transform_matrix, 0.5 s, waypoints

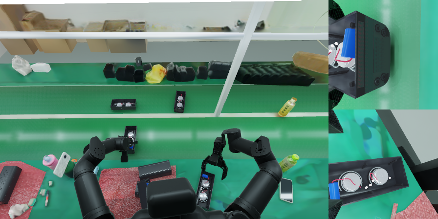R 297 -299 101, -55 11 -83, 50 84 -22, 108. L 625 246 35, 51 -3 -86, 5 100 -1, 93. Camera -59 16 1244, 63 -4 -77, -7 -100 -1
right matrix: -0.668 0.500 -0.552 0.297 0.533 0.838 0.115 -0.299 0.520 -0.217 -0.826 0.101; gripper: 0.108
left matrix: -0.857 0.050 0.512 0.625 0.039 0.999 -0.033 0.246 -0.513 -0.008 -0.858 0.035; gripper: 0.093

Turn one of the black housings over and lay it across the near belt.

right matrix: -0.690 0.449 -0.568 0.293 0.491 0.867 0.089 -0.282 0.533 -0.218 -0.818 0.088
left matrix: -0.852 0.052 0.521 0.628 0.044 0.999 -0.028 0.247 -0.522 -0.001 -0.853 0.033; gripper: 0.052
